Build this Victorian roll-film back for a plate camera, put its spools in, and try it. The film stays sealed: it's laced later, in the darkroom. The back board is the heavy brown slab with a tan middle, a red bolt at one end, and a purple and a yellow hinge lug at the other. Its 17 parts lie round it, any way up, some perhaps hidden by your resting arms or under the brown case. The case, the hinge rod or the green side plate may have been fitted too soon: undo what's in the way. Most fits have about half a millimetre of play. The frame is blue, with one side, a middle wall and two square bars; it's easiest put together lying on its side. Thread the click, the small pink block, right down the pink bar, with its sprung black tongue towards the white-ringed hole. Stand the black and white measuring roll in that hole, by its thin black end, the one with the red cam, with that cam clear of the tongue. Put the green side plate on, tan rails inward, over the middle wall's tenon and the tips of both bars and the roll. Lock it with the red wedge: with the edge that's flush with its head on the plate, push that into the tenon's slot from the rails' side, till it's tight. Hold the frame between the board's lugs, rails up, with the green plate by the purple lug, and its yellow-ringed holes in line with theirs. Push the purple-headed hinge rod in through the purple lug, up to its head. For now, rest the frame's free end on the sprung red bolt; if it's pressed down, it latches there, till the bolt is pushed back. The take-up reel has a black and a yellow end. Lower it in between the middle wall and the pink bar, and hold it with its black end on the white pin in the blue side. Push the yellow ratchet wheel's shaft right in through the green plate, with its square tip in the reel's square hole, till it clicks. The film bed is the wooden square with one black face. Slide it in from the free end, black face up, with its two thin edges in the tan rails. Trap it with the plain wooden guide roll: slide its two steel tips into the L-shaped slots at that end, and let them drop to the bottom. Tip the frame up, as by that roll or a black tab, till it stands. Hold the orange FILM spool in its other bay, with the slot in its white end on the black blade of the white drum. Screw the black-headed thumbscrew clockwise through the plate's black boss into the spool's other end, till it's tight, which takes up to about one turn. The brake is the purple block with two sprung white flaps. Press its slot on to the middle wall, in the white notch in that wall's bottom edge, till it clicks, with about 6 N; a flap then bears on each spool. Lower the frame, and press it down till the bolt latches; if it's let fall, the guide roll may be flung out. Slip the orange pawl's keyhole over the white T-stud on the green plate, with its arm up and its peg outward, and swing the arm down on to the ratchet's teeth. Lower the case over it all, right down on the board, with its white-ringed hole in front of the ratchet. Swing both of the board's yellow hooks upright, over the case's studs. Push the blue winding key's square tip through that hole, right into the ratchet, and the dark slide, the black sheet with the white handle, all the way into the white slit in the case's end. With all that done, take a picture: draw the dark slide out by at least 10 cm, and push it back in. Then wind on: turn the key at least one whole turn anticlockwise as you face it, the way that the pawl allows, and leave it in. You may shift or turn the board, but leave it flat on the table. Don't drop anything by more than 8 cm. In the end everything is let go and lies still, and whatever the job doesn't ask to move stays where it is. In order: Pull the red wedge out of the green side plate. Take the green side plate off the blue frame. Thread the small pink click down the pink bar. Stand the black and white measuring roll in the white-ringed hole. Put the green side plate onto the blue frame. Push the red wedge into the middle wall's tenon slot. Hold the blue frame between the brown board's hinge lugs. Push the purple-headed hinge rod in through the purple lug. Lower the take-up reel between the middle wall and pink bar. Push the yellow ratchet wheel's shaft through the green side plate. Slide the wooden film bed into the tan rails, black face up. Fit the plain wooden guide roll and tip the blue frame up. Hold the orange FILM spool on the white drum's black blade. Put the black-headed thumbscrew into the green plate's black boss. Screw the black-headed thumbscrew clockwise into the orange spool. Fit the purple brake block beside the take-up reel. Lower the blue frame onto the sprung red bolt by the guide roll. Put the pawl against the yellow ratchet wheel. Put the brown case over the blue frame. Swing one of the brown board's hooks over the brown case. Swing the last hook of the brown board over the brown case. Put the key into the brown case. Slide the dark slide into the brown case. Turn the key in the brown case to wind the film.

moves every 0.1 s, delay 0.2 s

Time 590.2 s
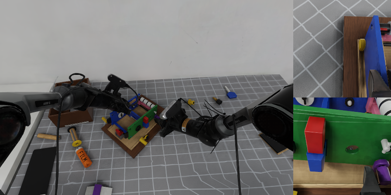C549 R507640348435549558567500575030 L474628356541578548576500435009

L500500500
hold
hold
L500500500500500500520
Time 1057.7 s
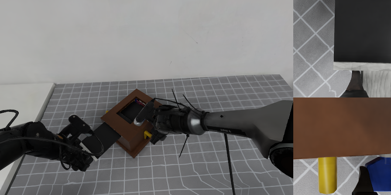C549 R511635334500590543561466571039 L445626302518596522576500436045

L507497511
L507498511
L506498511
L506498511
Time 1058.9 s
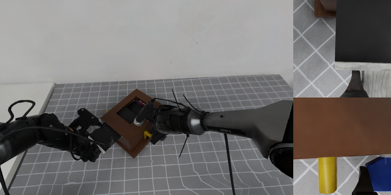C549 R511635334500590543561466571039 L450626309519596523577500436045

L506497510
L506497510
L505498509
L506498510
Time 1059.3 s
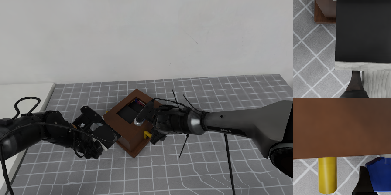C549 R511635334500590543561466571039 L452626310518596523577501436045

L506498510
L506498510
L506497510
L506497510
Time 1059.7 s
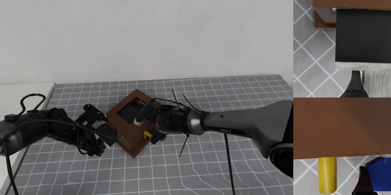C549 R511635334500590543561466571039 L453626312518596523577501436045

L506498509
L506498509
L507498510
L506497510
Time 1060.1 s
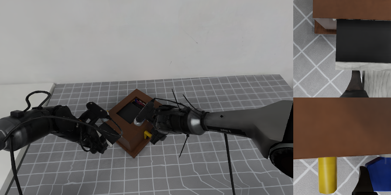C549 R511635334500590543561466571039 L455626314518596523577501436045

L506497510
L506497510
L506498509
L507498510
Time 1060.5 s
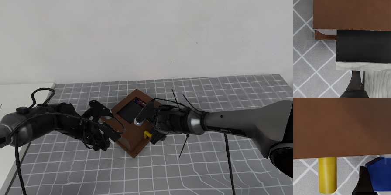C549 R511635334500590543561466571039 L456626316518596523577501436045

L507498510
L506497510
L506497510
L507497510
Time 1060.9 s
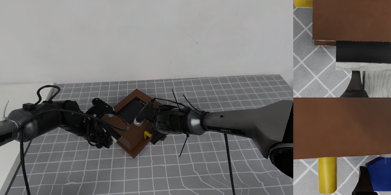C549 R511635334500590543561466571039 L458626318518596523577501436045

L507497509
L506497507
L504498506
L504498506
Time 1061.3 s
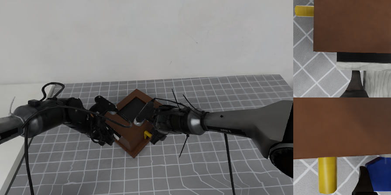C549 R511635334500590543561466571039 L460626320518596523577501436045

L504498506
L505497507
L505497507
L504497506
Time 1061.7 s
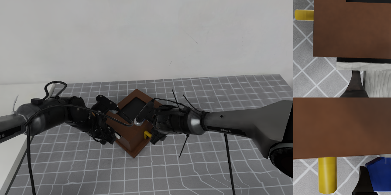C549 R511635334500590543561466571039 L461626321518596523577501436045

L504498506
L504498506
L505497506
L505496506
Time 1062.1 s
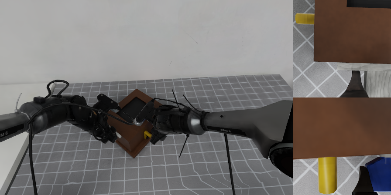C549 R511635334500590543561466571039 L461626322518596523577501436045

L505496506503501499500
L505496506503501499500
L505496506503501499500
L505496506503500499500
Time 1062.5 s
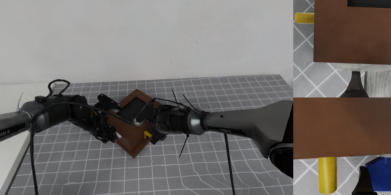C549 R511635334500590543561466571039 L461627322517596522577501437045

L505496506503500499500
L504496506503500499500
L504496506503500499500
L504496505
L502498502501500499500
L499501499499500500500
L496493497501501500500
L493486495503501499500
L489475492504500499500
L486467489504498499500
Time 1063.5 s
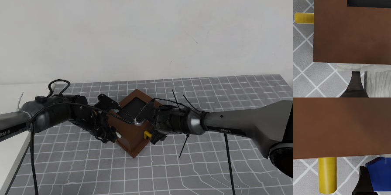C549 R511635334500590543561466571039 L461626322517596522577501436045

L477461484506492498500
L468459479508487498500
L461459475510484499500
L460463472510483499500
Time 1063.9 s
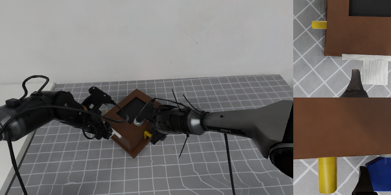C549 R511635334500590543561466571039 L458613321520592533579506438045

L460464472510482499500
L460465473510482499500
L460466473510482499500
L461468473509483499500
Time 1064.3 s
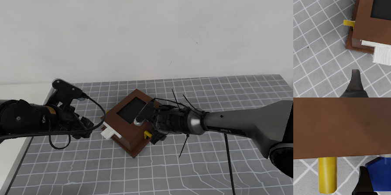C549 R511635334500590543561466571039 L448596316515584552588513455045

L468475477507485499500
L474481481505488499500
L483491487502492500500
L489499490499495500500
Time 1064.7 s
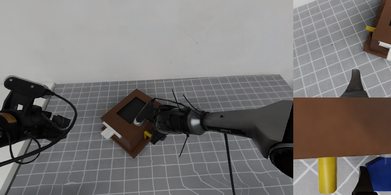C549 R511635334500590543561466571039 L437584310507575566594516471045

L494504492497497500500
L495505493497497500500
L495505493497498500500
L494505493498497500500
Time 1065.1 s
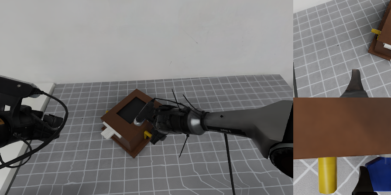C549 R511635334500590543561466571039 L435581309505573568596516475045

L496505494
L498504496
L498505498
L499504499
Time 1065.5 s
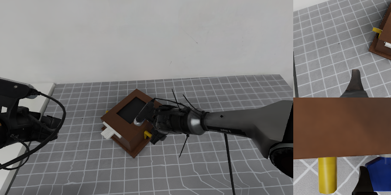C549 R511635334500590543561466571039 L434581308504574568596516477045

L500503499
hold
hold
hold
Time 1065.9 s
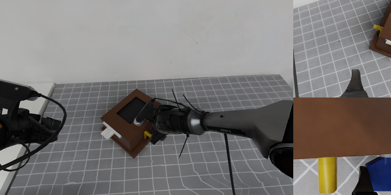C549 R511635334500590543561466571039 L434582307503575567596516478045

hold
hold
R500500500500500500520
R500500500500500500520
R500500500500500500516
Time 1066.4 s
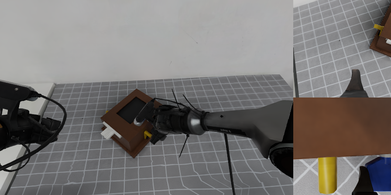C549 R511635334500590543561466571041 L434582307503575567596516478045

R503502498
R504502498
R504502498
R503502498
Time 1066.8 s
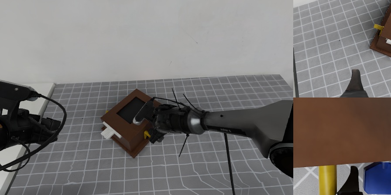C549 R510634334499590544562466571058 L433582307503575567596516478045

R503502498
R503502498
R503502498
R502502498
R502501498
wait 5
R499491495
R499483491
R503469485500497502500
